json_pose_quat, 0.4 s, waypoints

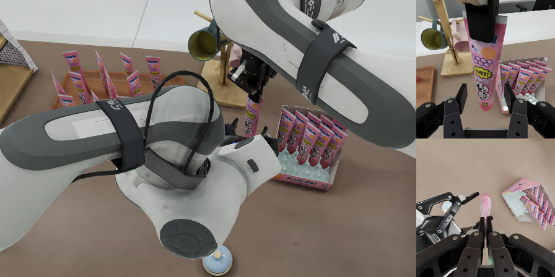R 466 -25 336, -4 0 -100, 75 -67 -3, 5. L 453 -23 249, 86 -21 -46, -24 -97 -1, 57. Camera 2 2 851, 57 7 -82, 12 -99 -1
{"right": {"position": [0.466, -0.025, 0.336], "rotation": [0.009, -0.912, -0.409, 0.018], "gripper": 0.005}, "left": {"position": [0.453, -0.023, 0.249], "rotation": [0.059, 0.849, -0.106, 0.515], "gripper": 0.057}}

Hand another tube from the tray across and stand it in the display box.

{"right": {"position": [0.490, -0.045, 0.329], "rotation": [0.002, -0.913, -0.408, 0.015], "gripper": 0.000}, "left": {"position": [0.429, -0.007, 0.258], "rotation": [0.058, 0.850, -0.104, 0.513], "gripper": 0.058}}
